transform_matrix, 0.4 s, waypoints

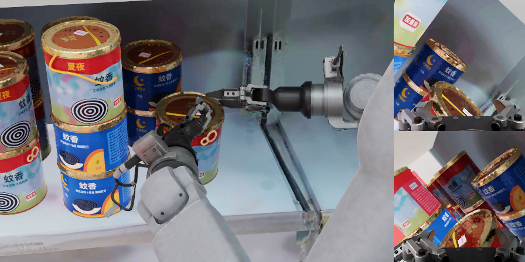R 527 -157 187, 88 46 -9, 31 -71 -63, 90. L 547 -78 188, 59 -80 -9, -59 -51 63, 90. Camera -104 727 819, 51 -67 -55, -80 -60 0
right matrix: 0.356 0.307 0.883 0.527 -0.530 -0.712 0.461 -0.157 0.770 -0.632 -0.091 0.187; gripper: 0.090
left matrix: 0.554 -0.588 0.590 0.547 0.317 -0.506 -0.802 -0.078 0.770 0.631 -0.094 0.188; gripper: 0.090

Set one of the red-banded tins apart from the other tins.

right matrix: 0.376 0.325 0.868 0.452 -0.527 -0.696 0.488 -0.168 0.763 -0.640 -0.090 0.192; gripper: 0.085
left matrix: 0.571 -0.599 0.561 0.459 0.308 -0.476 -0.823 -0.125 0.761 0.643 -0.087 0.194; gripper: 0.085
